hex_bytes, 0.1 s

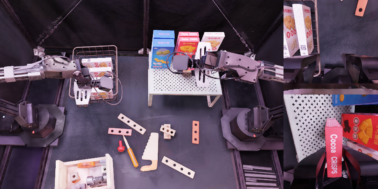R 202 666 450, -15 86 48, 2 -49 87, 20. L -228 787 372, -2 100 0, 8 0 -100, 40. Camera 957, 1 90 44, 100 -1 0

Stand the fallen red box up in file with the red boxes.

80A82980087A80D7F4DAD8008008008008008004C0
